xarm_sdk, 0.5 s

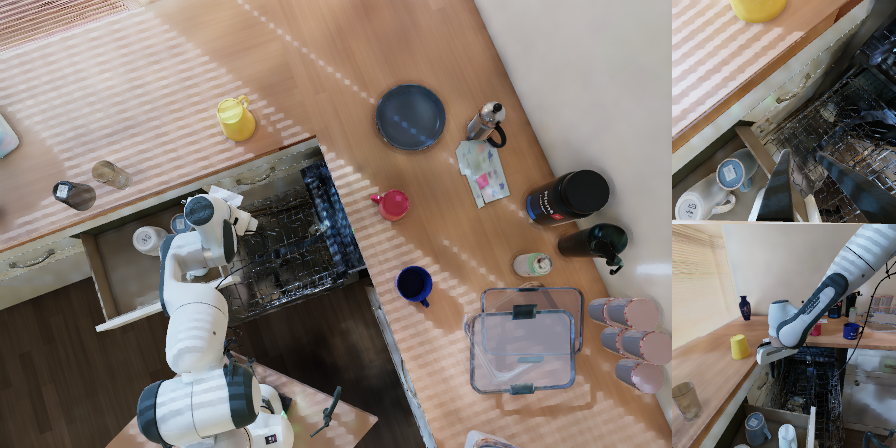R 511 315 -11, 9 7 -99, 5 -100 -6, 38. Camera 450 -66 1333, 12 5 -99, 38 -92 0
arm.set_servo_cartesian([511.3, 314.6, -10.7, -176.5, -5.4, 2.7])
arm.set_gripper_position(416)

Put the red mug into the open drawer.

arm.set_servo_cartesian([673.5, 139.5, 53.4, -175.8, 3.1, -47.2])
arm.set_gripper_position(413)
